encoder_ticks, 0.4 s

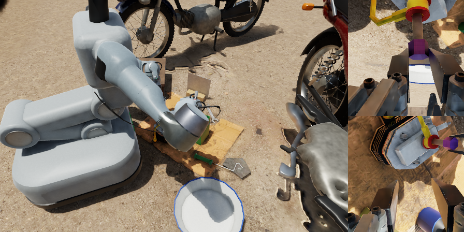R joints 6 25 -84 116 -47 26 -22, 252 -99 238, -6 55 -83, 0 84 55, 35. L joints 79 -67 -14 -110 -153 -14 -73, 224 6 199, -5 -70 -71, 100 -2 -5, 19. Camera -20 -871 1109, 24 66 -71, 94 -35 0
2114,2335,1098,3370,1516,2340,1801,35,2950,1291,1887,793,303,1885,1213,19

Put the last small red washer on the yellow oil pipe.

2114,2335,1098,3370,1516,2340,1801,35,2950,1283,1883,810,306,1900,1214,0
